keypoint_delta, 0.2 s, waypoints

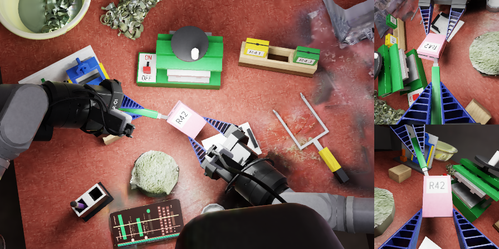R 27 1036 234, -69 29 66, 59 -29 75, 54. L -106 989 263, 72 68 10, -31 45 -84, 16. Camera 1120, 0 97 23, 100 0 0

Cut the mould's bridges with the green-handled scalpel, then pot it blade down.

R483507482545474562507506494 L495495505503495511493509485
